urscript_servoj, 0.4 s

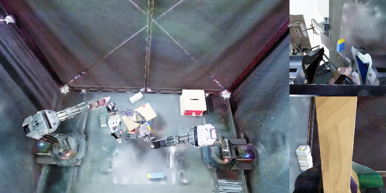R joints -2 32 15 -116 68 53, 202 58 148, 85 52 -1, 0 1 100, 15. L joints 34 -4 22 -49 85 30, 28 139 224, -70 -31 -65, 66 9 -75, 59. Camera -226 22 1221, 45 -1 -89, 2 -100 2
servoj([-0.0385, 0.5609, 0.2683, -2.0270, 1.1866, 0.9254]) # right
rq_move(194) # right
servoj([0.6002, -0.0736, 0.3879, -0.8509, 1.4794, 0.5271]) # left
rq_move(15) # left

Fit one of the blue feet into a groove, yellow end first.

rq_move(255) # right
servoj([0.3563, -0.0985, 0.3704, -0.7429, 1.3232, 0.3170]) # left
rq_move(11) # left
